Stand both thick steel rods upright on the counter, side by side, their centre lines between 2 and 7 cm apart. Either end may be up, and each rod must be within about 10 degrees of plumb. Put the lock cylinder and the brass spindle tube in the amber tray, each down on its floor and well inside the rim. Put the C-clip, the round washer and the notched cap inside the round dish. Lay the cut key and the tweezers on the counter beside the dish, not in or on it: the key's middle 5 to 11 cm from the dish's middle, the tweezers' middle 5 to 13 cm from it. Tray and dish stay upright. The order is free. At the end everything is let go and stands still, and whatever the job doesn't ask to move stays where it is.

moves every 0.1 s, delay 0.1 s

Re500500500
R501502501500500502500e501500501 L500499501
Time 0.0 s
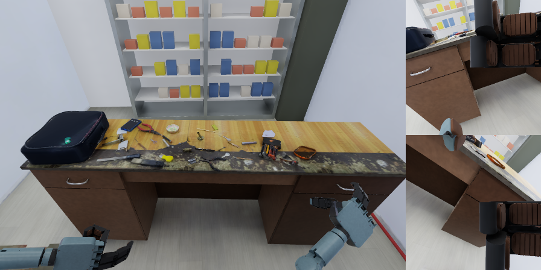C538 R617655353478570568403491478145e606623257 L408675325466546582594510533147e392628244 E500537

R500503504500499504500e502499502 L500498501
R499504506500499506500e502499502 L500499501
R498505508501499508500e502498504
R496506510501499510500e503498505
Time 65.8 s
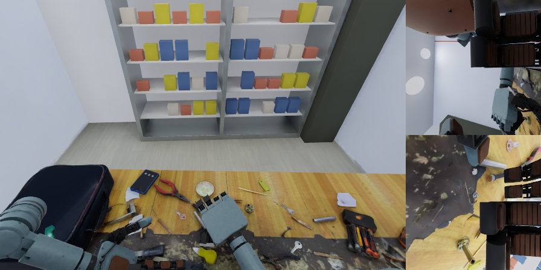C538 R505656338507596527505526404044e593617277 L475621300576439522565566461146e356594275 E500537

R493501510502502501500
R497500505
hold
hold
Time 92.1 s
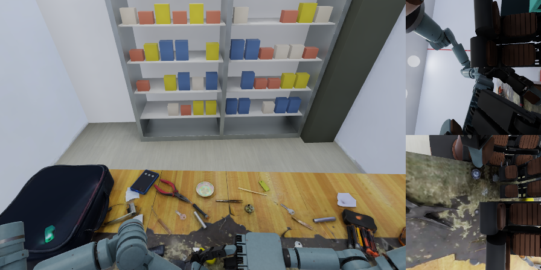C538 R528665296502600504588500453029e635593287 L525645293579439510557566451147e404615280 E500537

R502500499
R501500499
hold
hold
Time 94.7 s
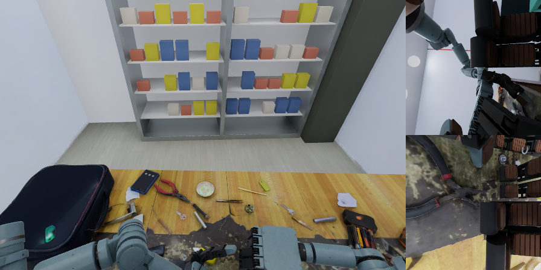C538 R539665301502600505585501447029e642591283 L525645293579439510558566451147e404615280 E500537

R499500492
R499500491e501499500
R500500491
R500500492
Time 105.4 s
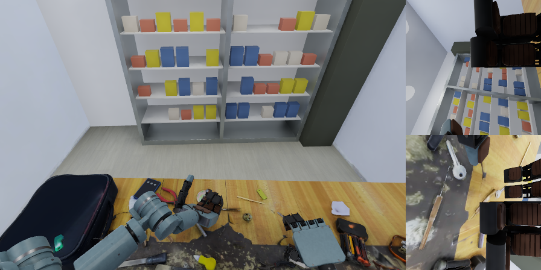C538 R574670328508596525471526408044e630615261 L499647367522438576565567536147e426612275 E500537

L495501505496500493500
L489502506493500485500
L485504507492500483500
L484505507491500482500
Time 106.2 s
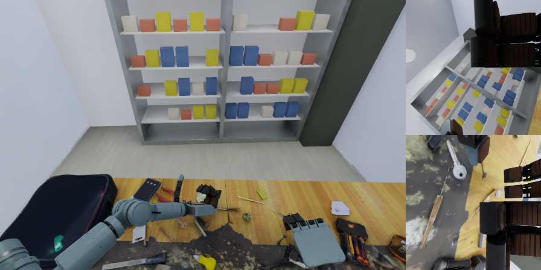C538 R574670328508596525471526408044e630615261 L492650372497452588590537523147e414616276 E500537

L488511505491499484500
L489512505492499483500
L491512504492499485500
L491512503491499485500
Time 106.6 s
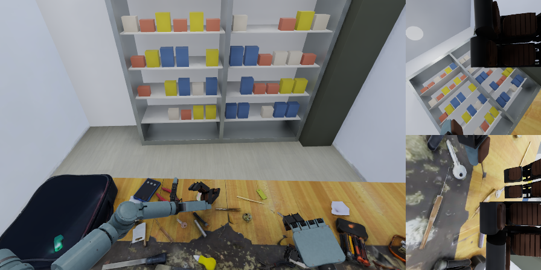C538 R574670328507596525471526408044e630615261 L487655374486464592596517521147e414617275 E500537

L494508502494499489500
L496506501496499493500
L499502501498500496500
hold
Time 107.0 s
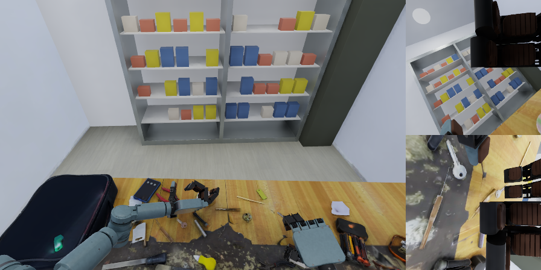C538 R574670328508596525471526408044e630615261 L485657375482472594598506520147e416617275 E500537

hold
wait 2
R500500500500500500492 L501489496502500504500
R500500500500500500492 L501479492504500508500
L501465484508502514500
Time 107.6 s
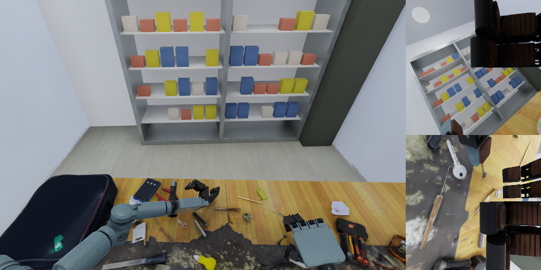C538 R574670328508596525471526408037e630615261 L485654374482471594597509521147e413617275 E500537

L501454478511503518500
L497458469513509515500
L493467463513513512500
L489477458512516509500
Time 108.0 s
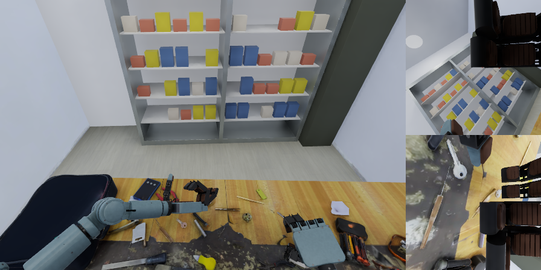C538 R574670328508596525471526408035e630615261 L484637360501454589594529514147e395617274 E500537

L486484454511519508500
L484489454509518508500
L485488452510519508500
L485488453510519507500
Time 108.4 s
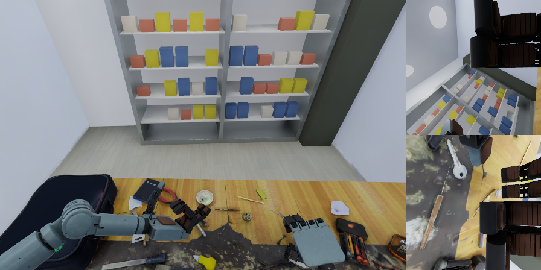C538 R574670328507596525471526408035e630615261 L479630340532442575591540492147e376613271 E500537

L484488453510519507500
L484487453510519508500
L484487452510519508500
L485486452510520508500
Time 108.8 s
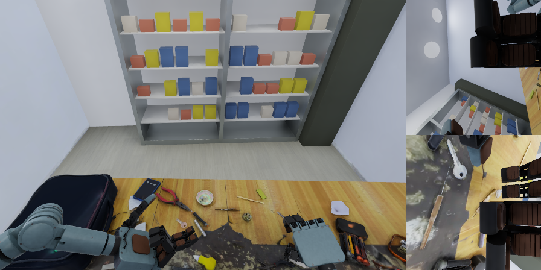C538 R574670328507596525471526408035e630615261 L473624319558437551581552473147e361605268 E500537

L485487453510519508500
L487489463508515506500
L490492471506512505500
L494495482504507503500
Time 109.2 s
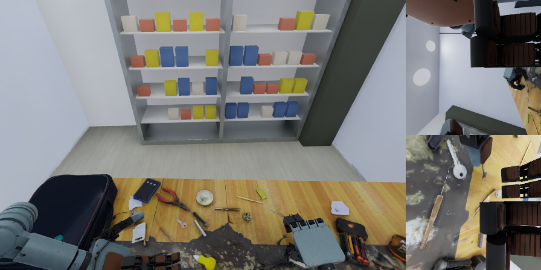C538 R574670328507596525471526408035e630615261 L468620302574438527567564462147e352597267 E500537

L496496488503505501500
L498498495
hold
hold
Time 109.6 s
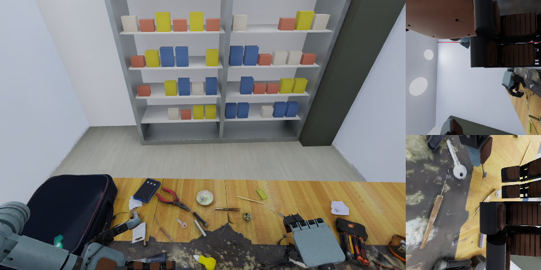C538 R574670328507596525471526408035e630616261 L467619299576438522565565461147e350595267 E500537

hold
Re501502500 L500503500e500502501
Re503504501 L500506500e500505500
Re504505501 L500507500e500508501
Re504507500 L500508500e500509501
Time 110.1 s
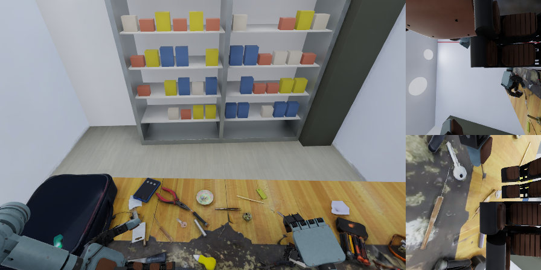C538 R574669328507597525471526408035e631616261 L467620298576439522565565461147e350596266 E500537

Re505506501 L500507500e500508501
Re506507502 L500508500e499509503
Re505507501 L500509500e500509501
R500498500e505506501 L500507499e500508501
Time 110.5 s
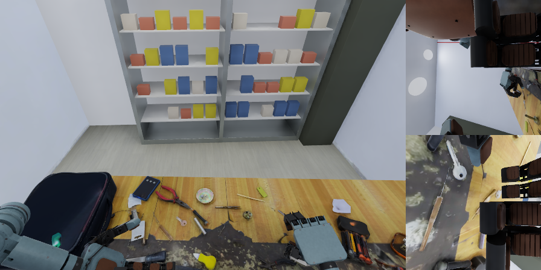C537 R574665329507597525470526408035e632613263 L467618301576439521564565460147e350594270 E500537

R500497500e507507502 L500508500e499509503
Re505507501 L500509501e500510501
R500497500e506506501 L500507500e500509501
R500497500e505506500 L500508500e500509501
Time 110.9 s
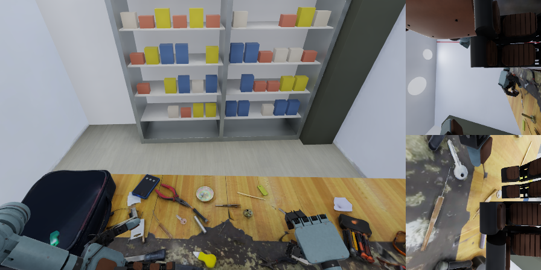C538 R576664327507597525470526408035e636614261 L469619298576439522564565460147e352595267 E500537

R500496499e506505501 L500508500e500508501
R500498500e504506501 L500508500e500509501
R500497500e504504501 L500505500e500506501
R500498500e503503500 L500505500e500504501
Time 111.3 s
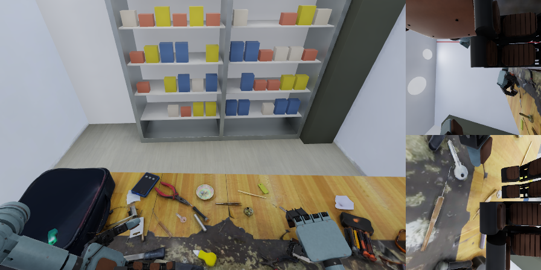C538 R575658325507597525471526408035e637610260 L468617295575438523565565461147e352593262 E500537

R500496500e502501500 L500503500e500503500
R500497500e503502501 L500503500e500504501
R500498500e502503501 L500503500e500504501
Re502504501 L500503500e500504502
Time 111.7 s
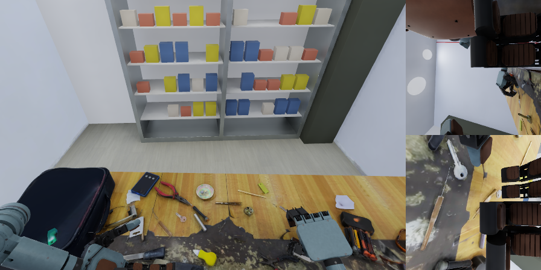C538 R575657325507597525471526408035e637610260 L468617295576439523565565461147e352593262 E500537

Re503505501 L500503500e500504503
Re503505501 L500503500e499504503
Re501504500 L500504500e500504501
Re501502500 L500503500e500503500
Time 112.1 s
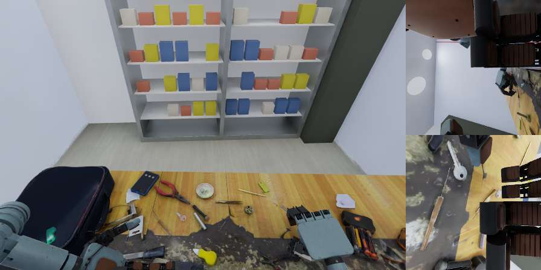C537 R574657328507596525471526408035e636611263 L467618298576439522565565461147e350594266 E500537

R500498500e502502501 L500503500e500504501
Re502503501 L500503500e500504501
Re502504501 L500503500e500504502
Re502505501 L500503500e500504503
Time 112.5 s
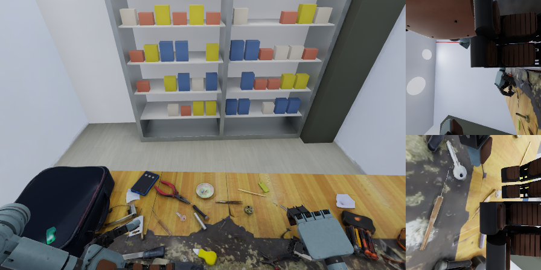C537 R574657328507597525471526408035e636611263 L466619298576439523565565461147e350595266 E500537

Re502505501 L500503500e500504503
Re501504500 L500503500e500504501
Re501502500 L500502500e500503501
Re501502501 L500503500e500504501
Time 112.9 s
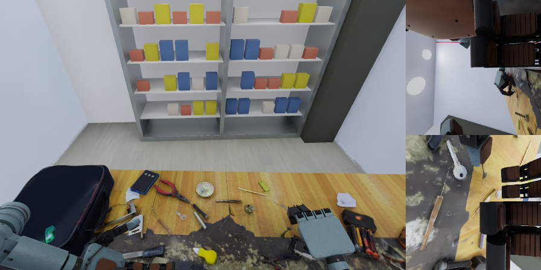C537 R574655328507597525471526408035e637610263 L467618298576439523565565461147e350594266 E500537

Re501502501 L500502500e500503501
Re501503500 Le500502502
Re501503500 Le500502502
Re501503501 Le500502502
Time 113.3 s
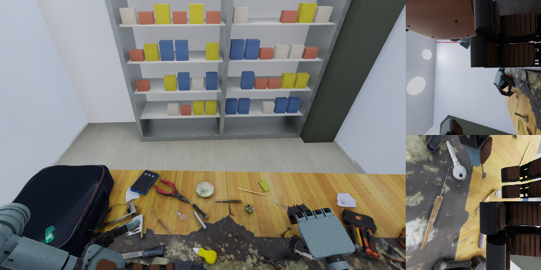C537 R574655328507597525471526408036e637610263 L467618298576439523565565461147e350594266 E500537

Re501503501 Le500502502
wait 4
R503503498
R507505497
R513509494500501499500
R518511493
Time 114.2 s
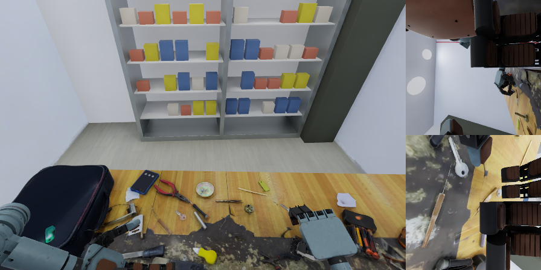C537 R576656327507596525471526408036e638610262 L467618298576439523565565461147e350594265 E500537

R514511494
R510510496501500499500
R506508497
R502506498
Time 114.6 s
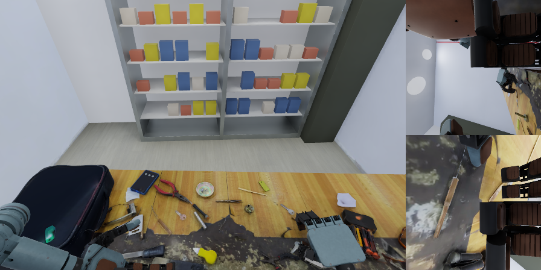C537 R581660325508596526471528408036e640609260 L467618298576438523565565461147e350594265 E500537

R500503500
hold
hold
hold
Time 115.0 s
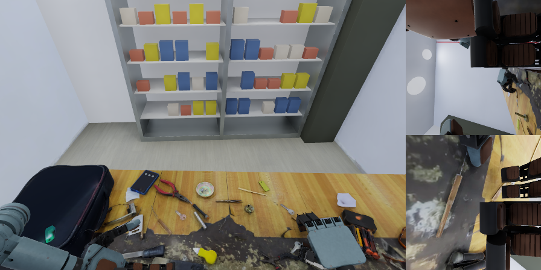C537 R581661325509596526471528408036e639610259 L467618298576438523565565461147e350594265 E500537

hold
R500502500
R500503500
R500503500
R500503500
R500503500
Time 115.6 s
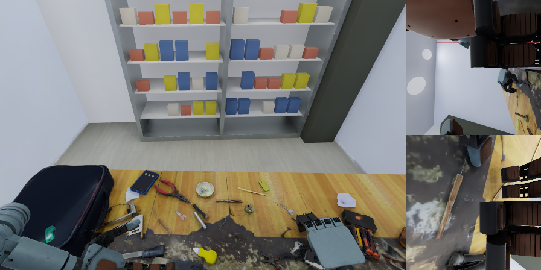C537 R581662325509596526471528408036e639610259 L467618298576438523565565461147e350594265 E500537

R500503500
R500504500
R500500500
R500500500
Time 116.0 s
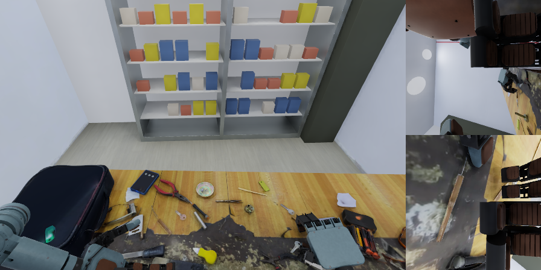C537 R581662325508596527470528409035e639610259 L467618298576438523565565461147e350594265 E500537

hold
hold
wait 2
R496502504
R493502507
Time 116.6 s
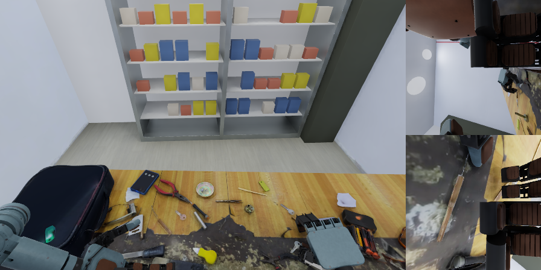C537 R581663326508596526470527409033e638611260 L467618298576438523565565461147e350594266 E500537

R486501512
R480501516
R477500514
R476500510
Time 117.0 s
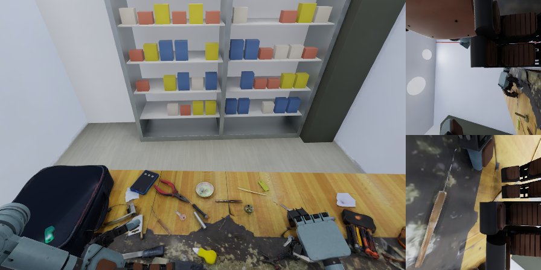C537 R574663332509596527470528409033e632613264 L467618298576438523565565461147e350594265 E500537

R474500507500501501500
R472500505500502501500
R471500503
R471500502
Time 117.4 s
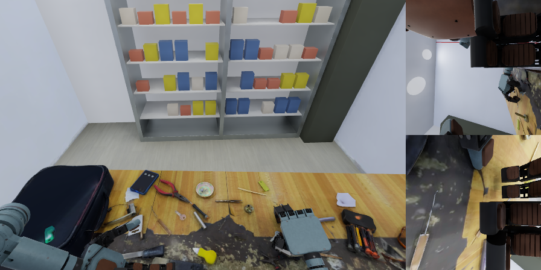C537 R562663334509596526468528409033e622616267 L467618298576438523565565461147e350594265 E500537

R472500500
R473500499500498500500
R472500498500494500500
R472500497500492500500
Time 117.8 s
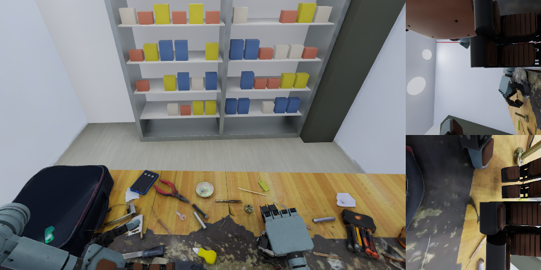C537 R551663333508596527472528408033e615618269 L467618298576438523565565461147e350594265 E500537

R475500495500489500500
R476501494500486500500
R480501493500485500500
R482501492500484500500
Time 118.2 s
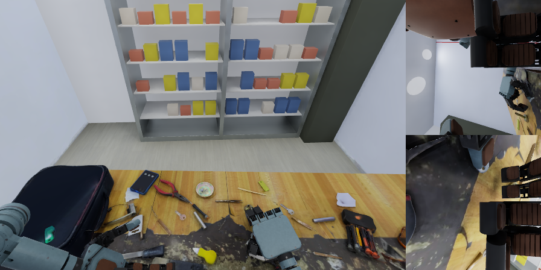C537 R540663331502596528491528404033e616616271 L467618298576438523565565461147e350594265 E500537

R487500493501483500500
R490500493501483500500
R492501492500483499500
R492501491500482499500
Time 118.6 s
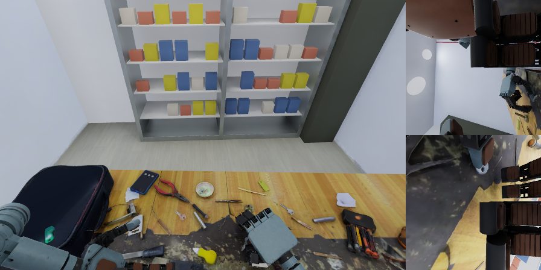C537 R534663327494596527517528405033e621612275 L467618298576438523565565461147e350594265 E500537

R495500494501486499500
R497500497501490499500
R497501497500493500500
R498501498500496500500
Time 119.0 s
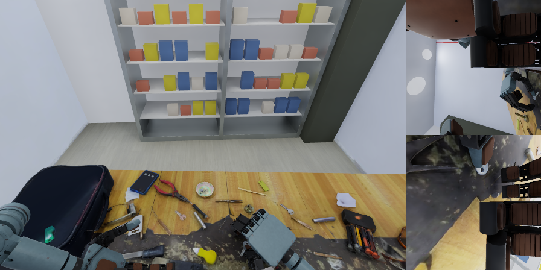C537 R531662324490596526533528410034e625608278 L467618298576438523565565461147e350594265 E500537

hold
hold
hold
hold
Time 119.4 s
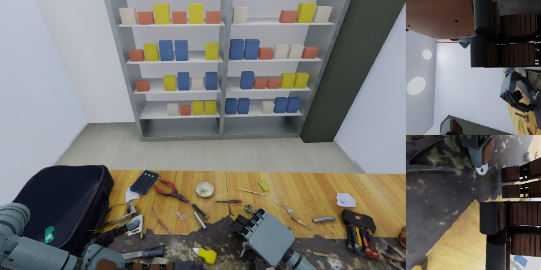C537 R531663324489596525534528410034e626607279 L467618298576438523565565461147e350594265 E500537

R500498500
R500495500
R500488500
R500483501
R501489502500504500517
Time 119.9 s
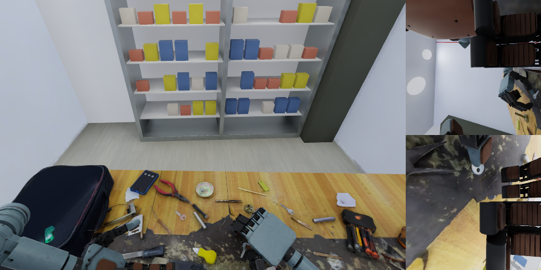C537 R531659323490596525535527410035e627607279 L467618298576439523565565461147e350594265 E500537

R501496502500508500517
R500499502500514500507
R499498503500519501500
R498498502499520502500
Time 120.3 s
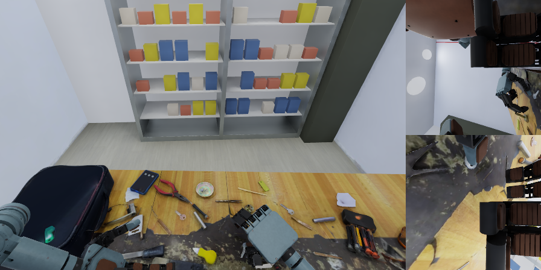C537 R532657325497596528516528405051e622611276 L467618298576438523565565461147e350594265 E500537

R498498502499520501500
R497498502499520501493
R498498502500520501493
R497498501500517501500
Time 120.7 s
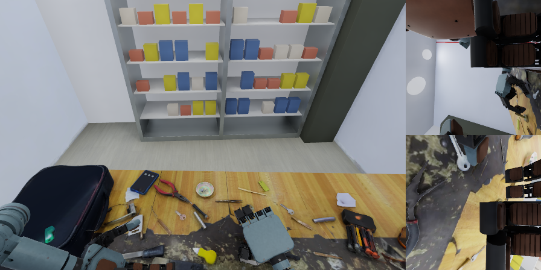C537 R533656327505596528485529405044e609618271 L467618298576438523565565461147e350594265 E500537

R497499501499513501500
R498499501500508501500
R498499501500505501500
hold
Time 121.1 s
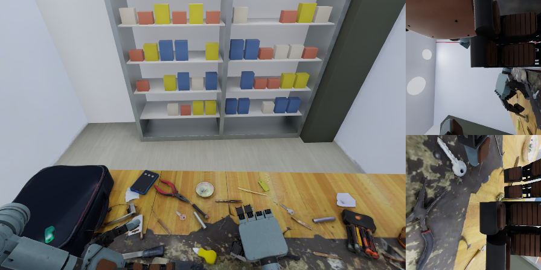C537 R532655328508596527472528408044e600621268 L467618298576438523565565461147e350594265 E500537

hold
hold
hold
R503503498
R507504496
